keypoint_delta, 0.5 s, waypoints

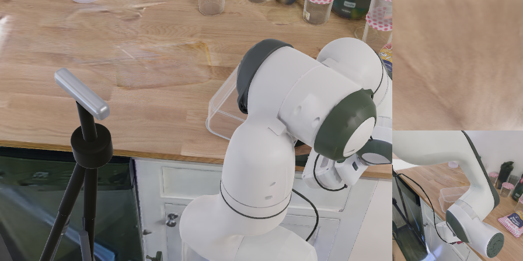R 207 1216 922, -77 55 33, -38 2 -93, 39. Camera 1235, 0 78 63, 100 0 0

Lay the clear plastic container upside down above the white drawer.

R556432485515528491514525482
